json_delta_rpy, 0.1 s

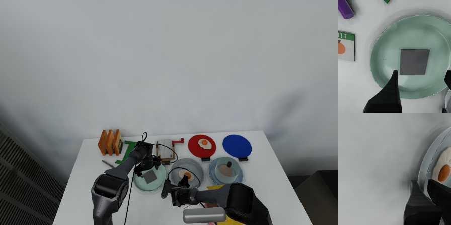R 271 -12 23, 47 -19 -86, 80 -32 51, 21. L 356 167 64, 0 0 -100, 47 -88 0, 78. Camera -101 59 959, 70 -2 -71, -5 -100 -2

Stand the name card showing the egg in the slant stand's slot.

{"right": {"position": {"x": 0.0, "y": 0.4, "z": -0.2}, "grip": 0.22}, "left": {"position": {"x": -0.6, "y": 0.2, "z": -4.0}, "rotation": {"roll": 0.0, "pitch": 0.2, "yaw": 0.0}}}
